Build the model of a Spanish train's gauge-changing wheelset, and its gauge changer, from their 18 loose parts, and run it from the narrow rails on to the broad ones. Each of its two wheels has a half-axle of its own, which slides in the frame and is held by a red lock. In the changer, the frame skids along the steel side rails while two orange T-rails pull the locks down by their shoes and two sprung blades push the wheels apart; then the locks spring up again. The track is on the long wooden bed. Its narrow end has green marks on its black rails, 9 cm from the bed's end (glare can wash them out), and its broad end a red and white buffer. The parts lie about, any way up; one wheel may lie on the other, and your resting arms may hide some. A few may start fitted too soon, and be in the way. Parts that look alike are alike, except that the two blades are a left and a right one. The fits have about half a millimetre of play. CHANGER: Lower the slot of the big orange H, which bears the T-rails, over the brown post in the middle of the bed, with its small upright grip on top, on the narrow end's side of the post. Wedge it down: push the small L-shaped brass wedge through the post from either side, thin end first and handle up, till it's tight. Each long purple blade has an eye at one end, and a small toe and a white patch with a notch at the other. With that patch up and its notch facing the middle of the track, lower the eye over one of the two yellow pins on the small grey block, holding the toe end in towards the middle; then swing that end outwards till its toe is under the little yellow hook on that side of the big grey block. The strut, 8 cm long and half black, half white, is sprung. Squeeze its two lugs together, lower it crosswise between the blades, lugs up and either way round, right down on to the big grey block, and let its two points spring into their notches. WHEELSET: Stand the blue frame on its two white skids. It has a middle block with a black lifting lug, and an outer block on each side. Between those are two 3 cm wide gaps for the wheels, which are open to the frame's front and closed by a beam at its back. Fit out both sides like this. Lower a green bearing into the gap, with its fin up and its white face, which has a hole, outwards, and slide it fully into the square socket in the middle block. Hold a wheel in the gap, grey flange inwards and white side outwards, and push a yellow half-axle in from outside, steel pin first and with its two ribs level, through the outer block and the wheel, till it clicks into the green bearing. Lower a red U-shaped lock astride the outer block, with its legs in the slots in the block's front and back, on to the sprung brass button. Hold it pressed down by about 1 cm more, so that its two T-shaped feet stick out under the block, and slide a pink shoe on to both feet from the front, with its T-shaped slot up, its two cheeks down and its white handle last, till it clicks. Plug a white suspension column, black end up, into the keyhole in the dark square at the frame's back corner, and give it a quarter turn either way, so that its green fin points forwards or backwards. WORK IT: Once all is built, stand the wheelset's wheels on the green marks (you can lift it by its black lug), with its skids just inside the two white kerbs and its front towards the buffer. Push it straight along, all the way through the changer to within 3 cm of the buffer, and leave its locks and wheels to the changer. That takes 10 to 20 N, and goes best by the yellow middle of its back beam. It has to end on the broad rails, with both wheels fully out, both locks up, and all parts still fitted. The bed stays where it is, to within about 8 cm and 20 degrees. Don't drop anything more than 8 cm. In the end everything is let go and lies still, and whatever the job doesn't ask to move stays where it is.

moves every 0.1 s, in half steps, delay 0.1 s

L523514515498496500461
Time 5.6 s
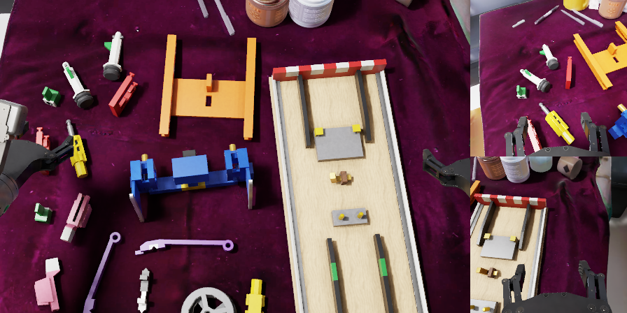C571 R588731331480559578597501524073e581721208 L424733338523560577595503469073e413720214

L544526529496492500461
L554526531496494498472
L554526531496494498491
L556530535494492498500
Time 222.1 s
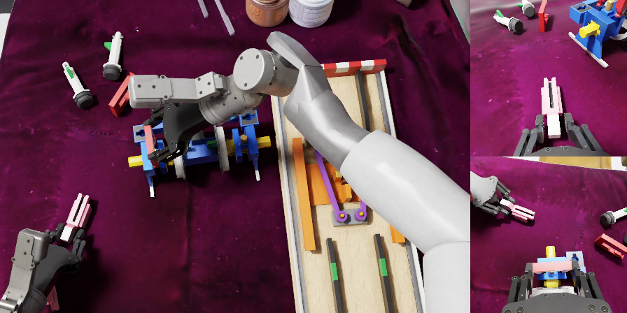C571 R467735336430570488484501599050e564673284 L428766305526551582596499471029e375663231

L500498504
L498498504
L498498502
L500496502
L500496502
L500498504
L500498502
L500496502
L500496502
L500498504
L500498504
L500496502
L500496502
L500496502
L500498502
L500498504
L500496504
L500496502
L500496502
L500498504
L500498504
L500496502
L500496502500500500471
L500498502500500500471
L502496504502500498482
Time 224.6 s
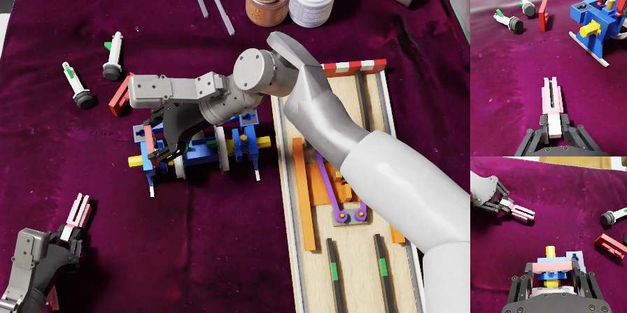C571 R467735336430570488484501599050e564673284 L428766305526551582596500470016e375663231

L502496504502500498488
L500498502500500500488
L500498502500500500488
L500474504502498500490
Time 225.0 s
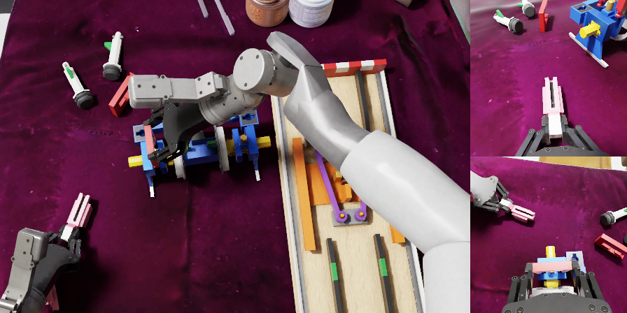C571 R467735336430570488484501599050e564673284 L428766305526551582596499470014e375663231

L502450504
L531450508502488500490
L559464512502480500490
L575474507502486496490
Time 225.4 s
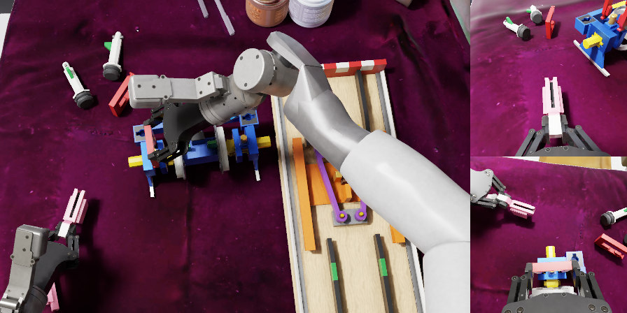C571 R467735336430570488484501599050e564673284 L430759306519551584598501478014e375662229

L574486505500486496490
L573494507500482498490
L579494507500486498490e532564562
L576498505500486498490e539570554
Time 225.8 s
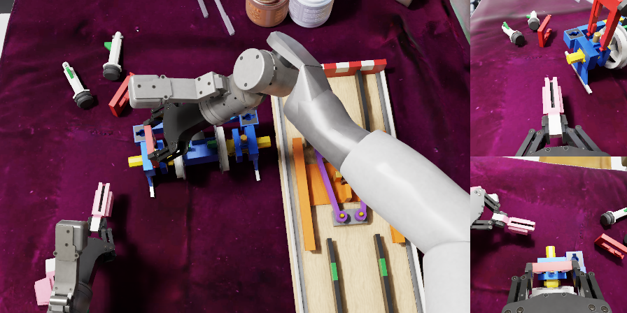C571 R467735336430570488484501599050e564673284 L443757307508550586600501491014e379671242

L576500505500482498490
L575500507500484498490
L569502510500486498490
L559506510502486498490e538628409
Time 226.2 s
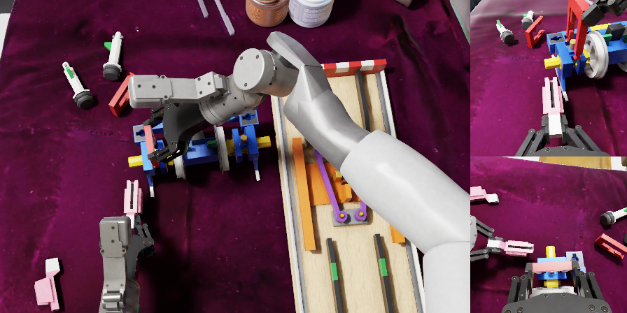C571 R467735336430570488484501599050e564673284 L457757309498551586600500502014e389686251

L542512501500482498490e543628387
L528514498496482498490e550600405
L516512497496488496490
L508512503500492498490
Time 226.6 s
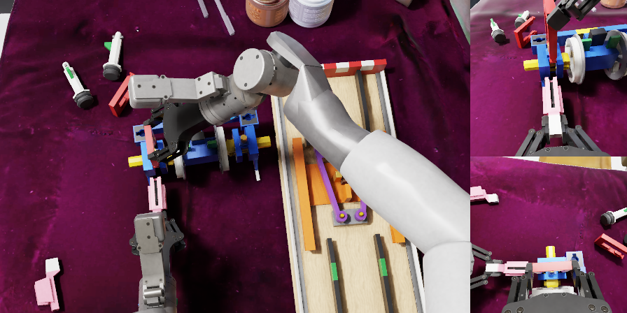C571 R467735336430570488484501599050e564673284 L467759309491551586599500511014e398707235

L506514508e522526473
L504514508e522526467
L500516504500496500490
L500512506
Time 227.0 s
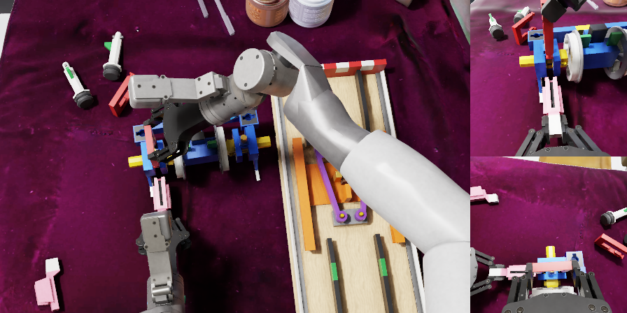C571 R467735336430570488484501599050e564673284 L468761310489551586599499513014e402712230

L502510506500496500490
L502508508e524522464
L502506508e525524454
L496508498
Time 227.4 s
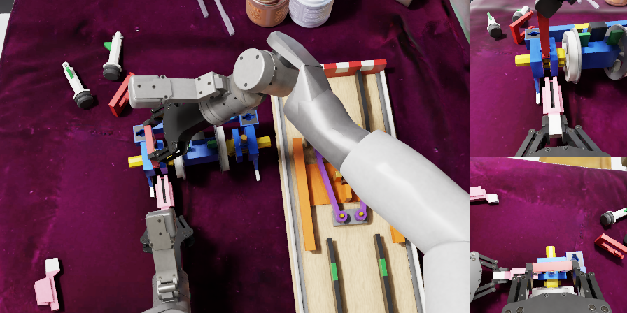C571 R467735336430570488484501599050e564673284 L470763312488550586599499514014e405715227

L496502500
L498498502
L498496504
L498496504
L498496502
L498496502
L498496502
L498496502
L498496504
L498498502
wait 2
R500504500
R500506502500502500490
R500510502
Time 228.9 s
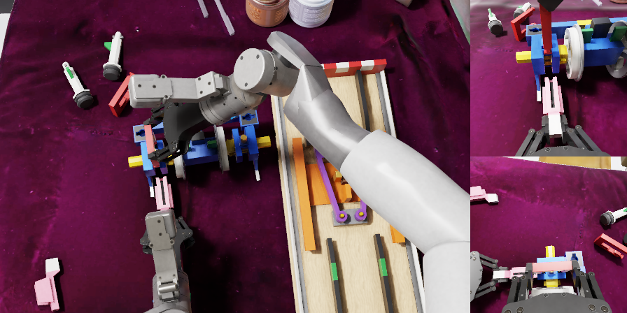C571 R467735336429570489485500599050e564673284 L469764311487551585599500515014e406716224

R500514498
R500514498
R500516498
R500518498
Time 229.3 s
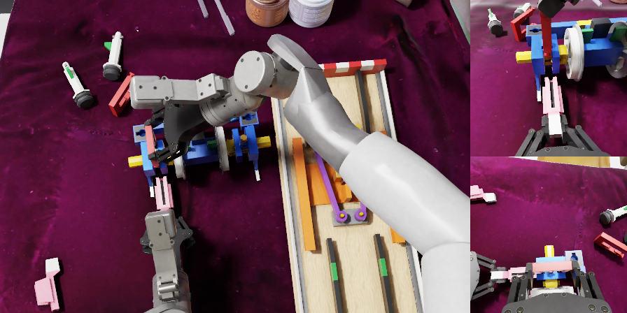C571 R467737336429570489485500599050e564674284 L469764312487551585599500515014e406716224

R500516498
R500516498
R500516498
R502516500
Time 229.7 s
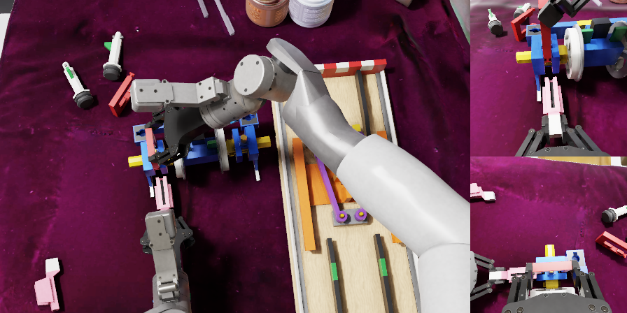C571 R466740336429570489485501599050e563675283 L469764312487551585599500515014e406716224

R500516500
R500518500
R502516498
R502516498
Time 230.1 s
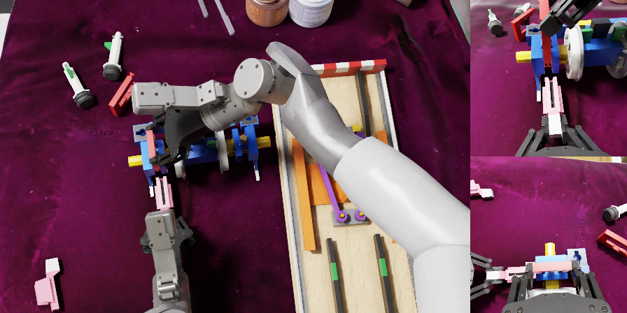C571 R466742336429570489485501599050e562676283 L469764312487551585599500515014e406716224

R500516498
R500516500
R500516500
R502516498
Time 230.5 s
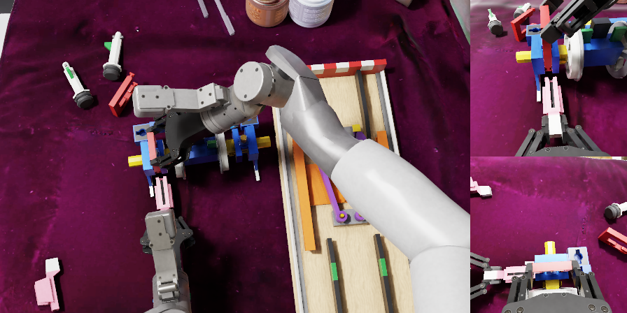C571 R466745336429570489485500599050e561677283 L469764312487551585599500515014e406716224

R502516498
R500516498
R500518498
R502518498
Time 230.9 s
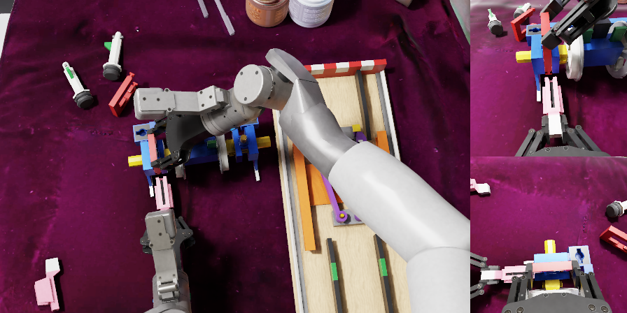C571 R466747336429570489485500599050e560678282 L469764312487551585599500515014e406716224

R502512498
R502508498
R502506498
R502506498
R502506498
R502506498
R502506498
R502504498
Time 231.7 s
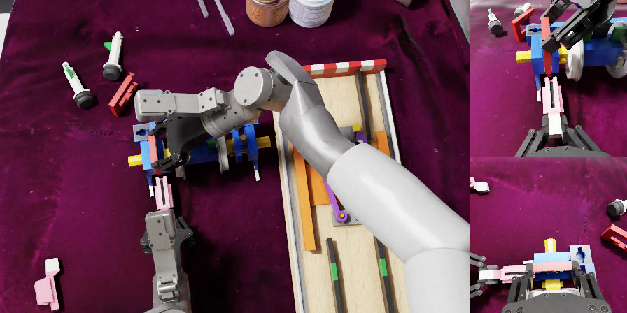C571 R466749336429570489485500599050e559679282 L469764312487551585599500515014e406716224

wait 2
L496500502
L494498504
L495500508e507506478
L497500512e514510471
L497504508
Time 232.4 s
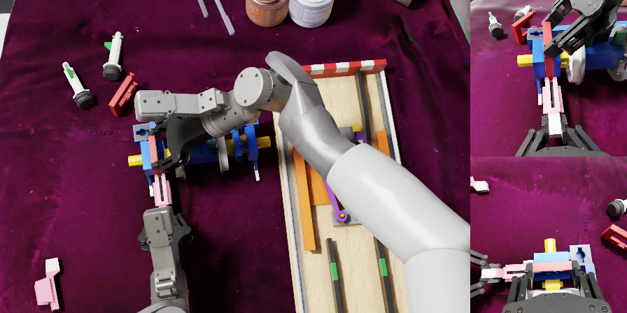C571 R466749336429570489485500599050e559679282 L469764313488550585599499515014e407716222

L495502512
L493502516
L493500516e515508479
L495498516e518512473
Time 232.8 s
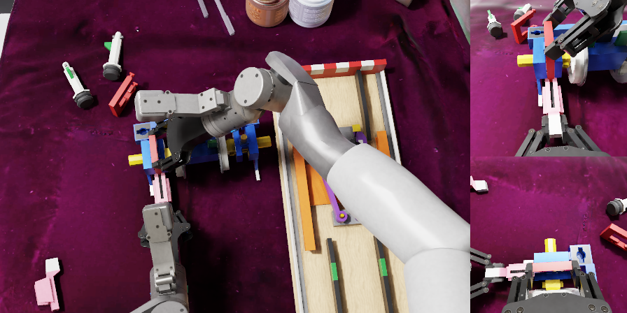C571 R467749336429570490486500599050e559679282 L468764315487551585599500515014e408717221

L495500512
L495498512
L497498514
L497498516e515508487
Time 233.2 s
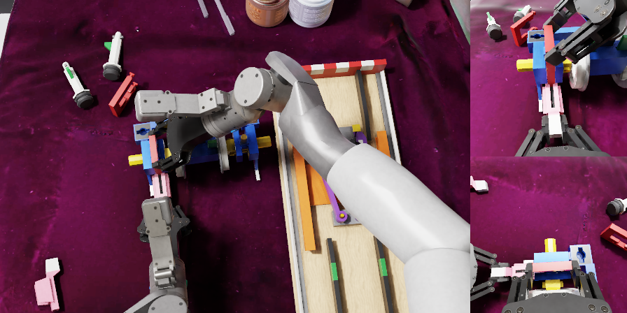C571 R467749336429570490486500599050e559679282 L468764317487551585599499515014e411719218

L495498516e517508483
L495498512
L495498514
L497498514
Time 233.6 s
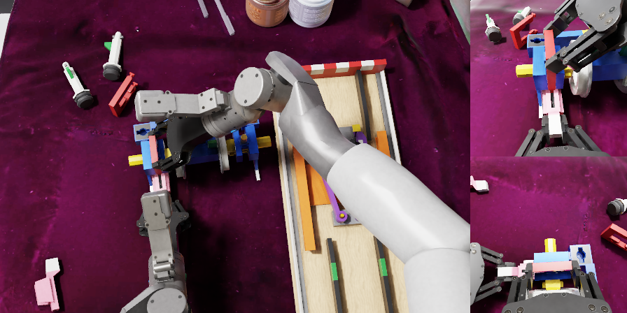C571 R467749336429570489485500599050e559679282 L467764319487551585599499515014e413720216

L497498516e514506493
L495498516e515508491
L495500512
L495498514
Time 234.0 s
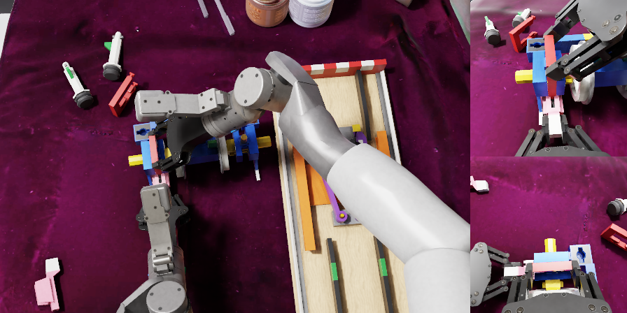C571 R467749336429570489485500599050e559679282 L467764322487551585599499515014e415721216

L497498516
L497498514
L495498514
L495498516e512506497
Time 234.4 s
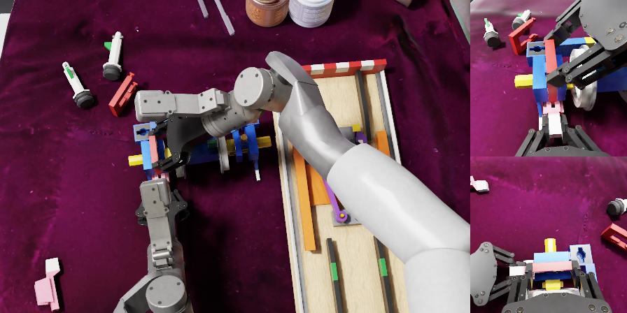C571 R467749336429570489485500599050e559679282 L467764324487551585599499515014e415721216

L497498516e514506497
L497498508
L498498504
L498498504
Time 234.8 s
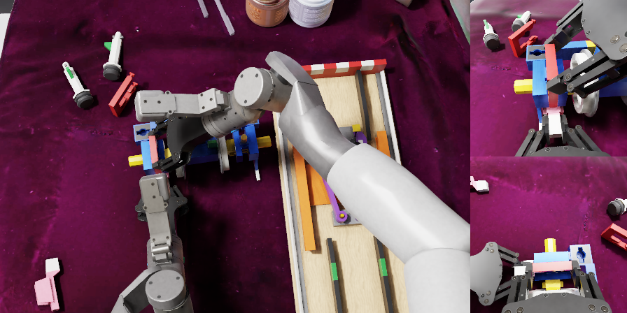C571 R467749336429570489485500599050e559679282 L467764326487551585599499515014e417722216

L498498504
L498498504
L498498504
L498498504
L498498504
R498500500500500500517 L498498504500500500517
R498500500500500500517 L498498504500500500517
R500500502500500500514 L498498504500500500514
R498494506
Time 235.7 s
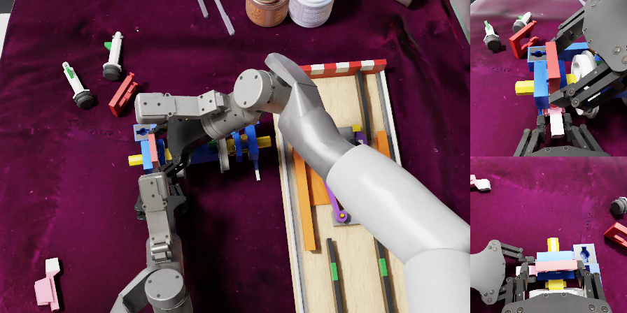C571 R467750335430570488485501599064e559679282 L466764326487551585599499515028e417722216

R499494508
R499494508
R499492508
R519472509504500502500 L503484480
R541452511506498504500 L505466458
R559456506512496507500 L502450466500508500500
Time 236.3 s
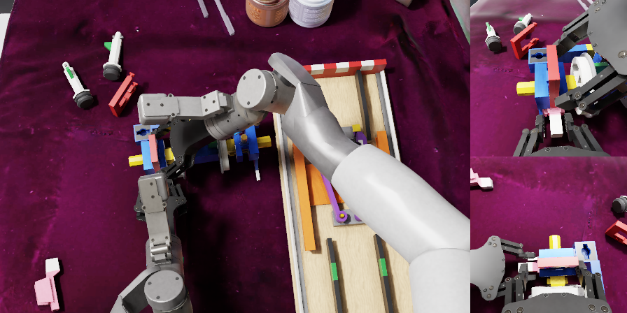C571 R470748335430570488484501599065e563679282 L466761324487551585599499516029e416721215

R564470494519494511500 L497442484500516500500
R567480486519492513500 L488434497502518500500e461476482
R542484491513494509500 L490458497502510500500e479486481
R540488492512494507500 L485462509500508500500
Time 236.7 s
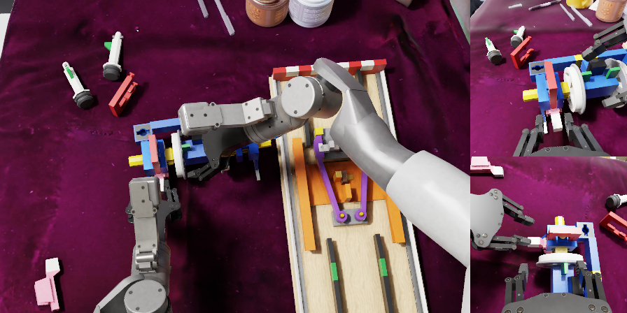C571 R482744332426567491480490597065e580678279 L466750321496550586600499506029e409717212

R551488485519492511500 L481454521500514500500
R567492482519494511500e575512457 L474436532504516500500
R541492487512496507500e546512469 L481458521502510502500
R537490488513496509500 L476468530502510502500
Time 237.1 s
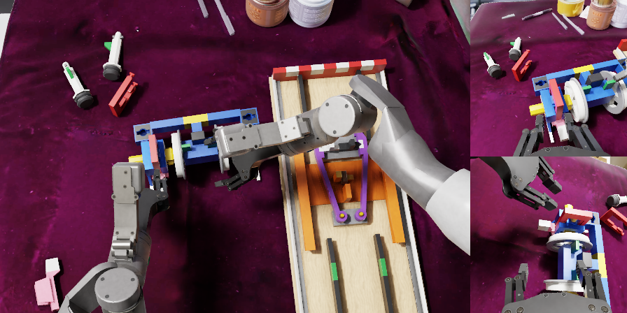C571 R493744328423564494475479595065e593678273 L462742325504551586600499496029e402713214

R551488483517492511500 L470472540500516500500
R569494482519492511500 L455462551502516502500
R542492491513496509500 L468476534502508502500
R541494489513496509500 L466492538502508504500e481482511
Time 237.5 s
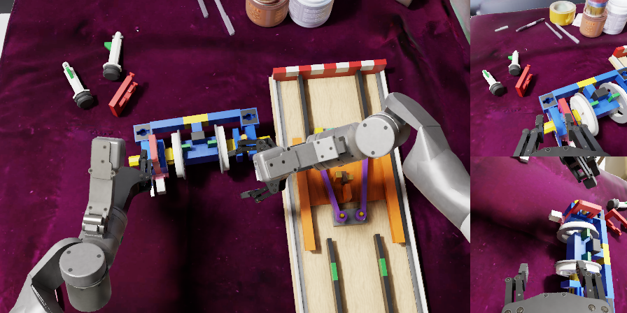C571 R504744323420560495471469590065e602679266 L458736332513551585599498486029e395707218

R553490485519492511500 L465504546500514502500
R569494482519494511500 L447502557500514502500
R542492491512496507500e528506466 L462500538500508502500
R541494489512496507500e524506466 L464514536502508502500
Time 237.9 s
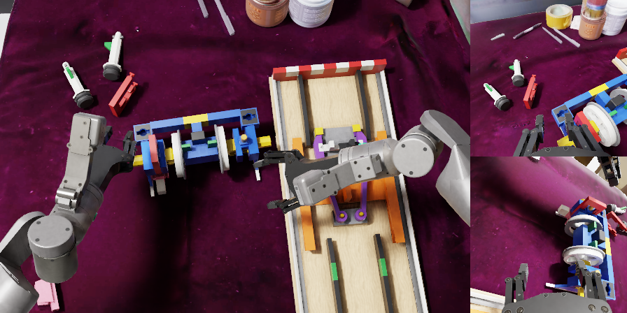C571 R514744319417555496468458585065e610678258 L451736340521551584597499476029e390702221

R551488483519494513500 L470530540502514500500
R569496482519494511500 L455540545500514502500
R544494491512496507500 L470528530498510502500
R536492496510498507500 L474538526498508502500
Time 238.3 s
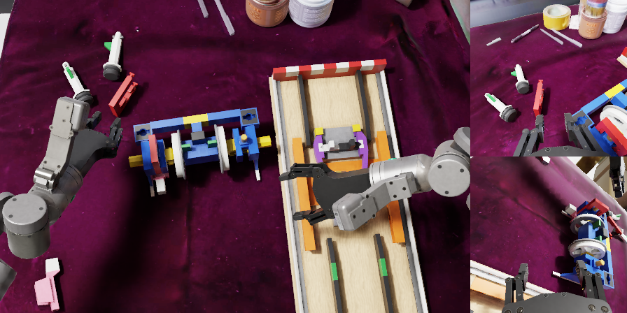C571 R525744314414551497466448579065e615679251 L446740348529550582594499467029e388699224

R538490494515496509500 L482548525500514502500
R542496495512496505500 L475552524500512502500
R532494496508498505500 L481542519500508500500
R518490503506500504500 L489526511
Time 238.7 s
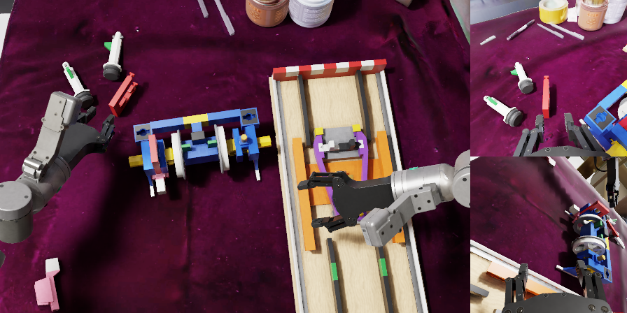C571 R532744311412547497466441573065e618678248 L442748353536550579591500458029e388698228

R508492507 L495520510500504500500
R501490510 L499520512500506500500
R499490510 L497522512
R499490510 L499516510500502502500
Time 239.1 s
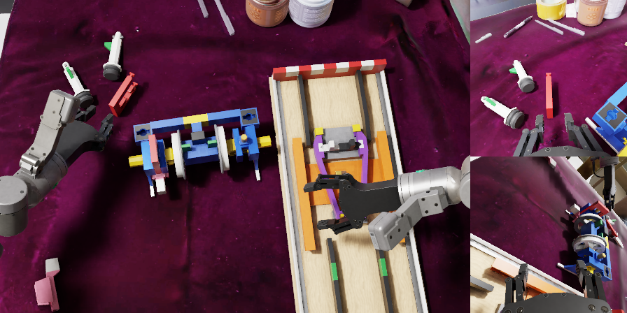C571 R534744310412547497466441573065e618678247 L441752355539550578590499455029e389699230

R499490510 L500514508500504500500
R501490510 L499514508
R501490510 L497514510500502502500
R500492508 L499514508
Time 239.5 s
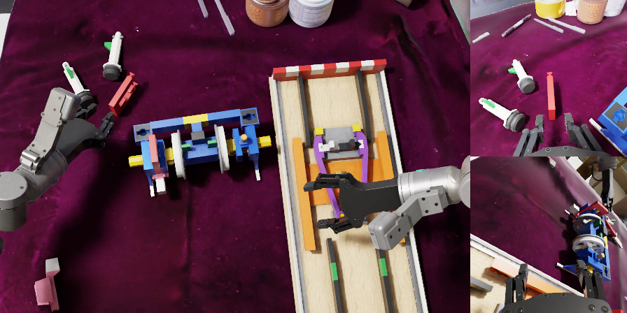C571 R534744310412547497466440573065e618678247 L441755357540550577589500454029e390700232

R499492508e500508496 L500510506500502500500
R499492508e500508496 L500506502
R498496506
R500498504
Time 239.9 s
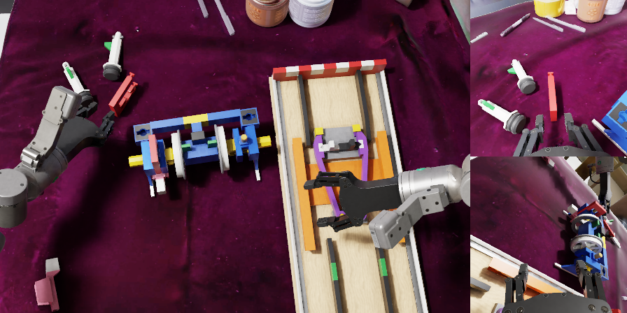C571 R533743311411546498466440572065e618679246 L441756358541550576588500453029e391701233

R500496504
R500496504
R500494506
R500494506
R500494506
R500494506
R500494506
R500494506
R500494506
R500496504
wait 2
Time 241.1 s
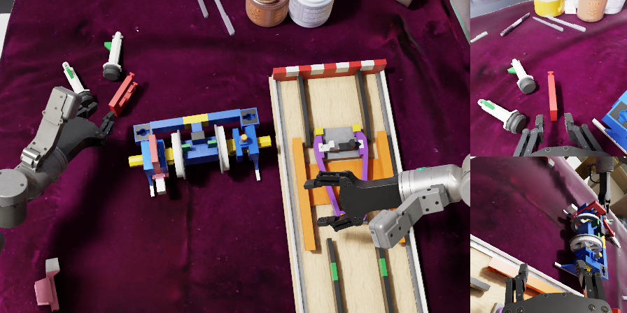C571 R534743311412547498466440572065e618679246 L441756358541550576588500453029e392701233

hold
L507510512
L513516521
L515516523
L511512519
L507510516
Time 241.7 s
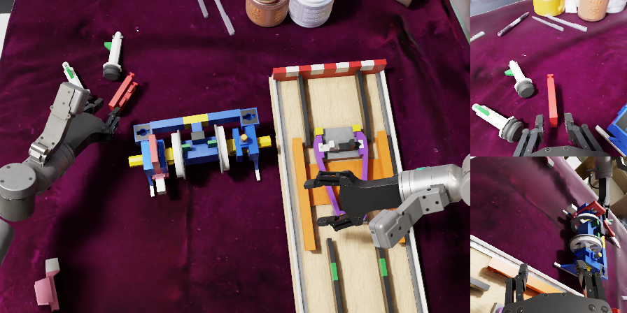C571 R534743311411547498466439572065e618679246 L443759361541550576588500453029e394703236

L507506514
L505506512
L505506512
L505508510
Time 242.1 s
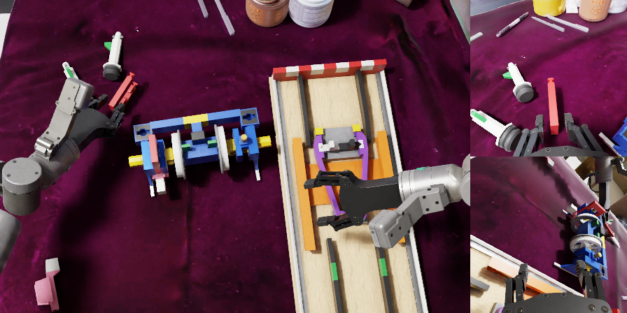C571 R534743311411546498466439572065e618679246 L444761364541550576588500453029e397705239

L507506512
L504504506
hold
hold
